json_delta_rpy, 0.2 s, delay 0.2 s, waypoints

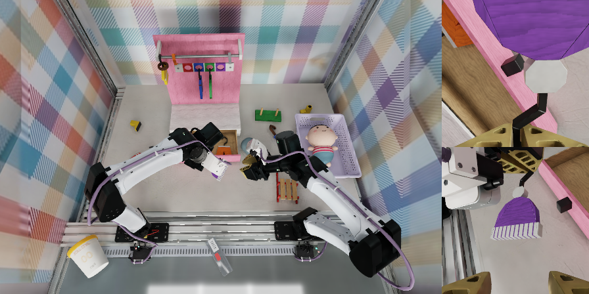R 182 -81 209, 15 85 -51, 92 -31 -25, 33. L 241 70 166, 32 -7 -94, -81 50 -32, 5. Camera -161 1 954, 50 0 -87, -1 -100 -1

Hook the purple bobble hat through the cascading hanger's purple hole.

{"right": {"position": {"x": 2.0, "y": 2.8, "z": 6.8}, "rotation": {"roll": 1.5, "pitch": -1.8, "yaw": 0.0}}, "left": {"position": {"x": 6.7, "y": 5.9, "z": 56.2}, "rotation": {"roll": 5.3, "pitch": -17.5, "yaw": -16.8}, "grip": 0.00}}
